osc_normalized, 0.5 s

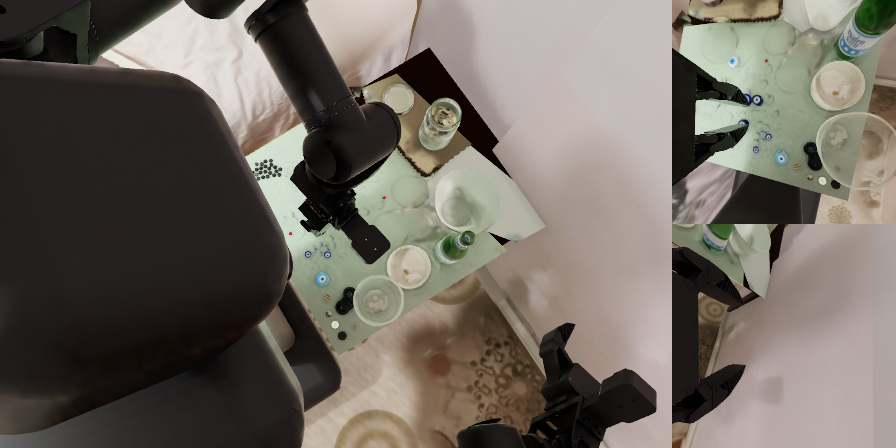R 469 -337 159, 78 22 -59, 27 -96 0, 94. L 226 73 36, 1 1 -100, -98 -18 -1, 33. Camera 137 -102 986, 10 17 -98, 85 -52 0

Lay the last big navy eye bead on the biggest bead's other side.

[0.000, 0.000, 0.000, 0.000, 0.000, 0.000, -1.00, -0.092, 0.036, -0.027, 0.001, 0.001, 0.000, 0.28]
